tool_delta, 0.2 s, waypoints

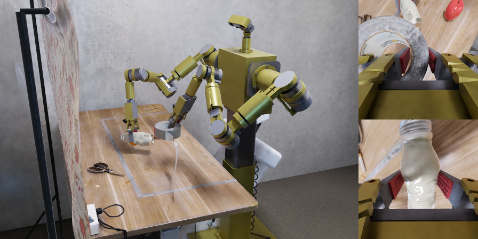R -246 780 1825, 7 96 -28, 23 26 94, 57. L -30 663 1720, -37 88 30, 63 0 77, 33. Camera 856, 0 34 94, 100 0 0

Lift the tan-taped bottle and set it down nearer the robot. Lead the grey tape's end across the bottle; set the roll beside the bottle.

R508522499498498492458 L513486556499499502467
